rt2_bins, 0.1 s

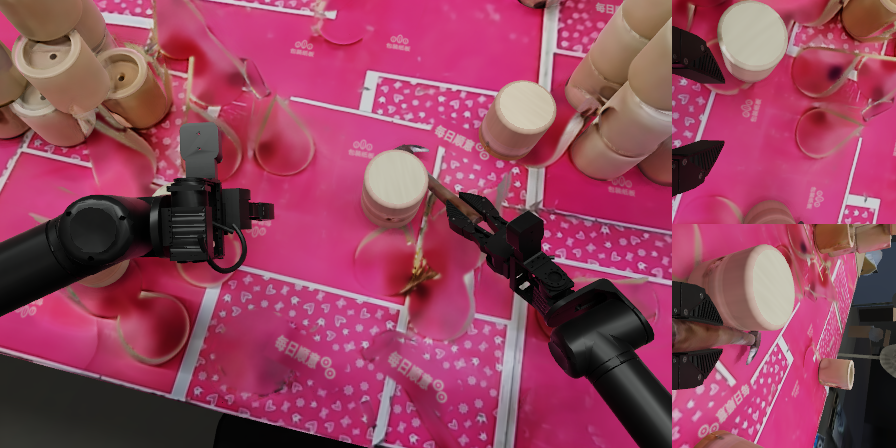R 582 -179 114, 67 56 -48, 65 -76 2, 25. L 460 201 245, 30 6 -95, 19 -98 0, 62. Camera 214 5 1021, 31 5 -95, 14 -99 0

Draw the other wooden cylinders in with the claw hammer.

0 124 129 128 128 128 128 255 128 128 128 128 128 128 109
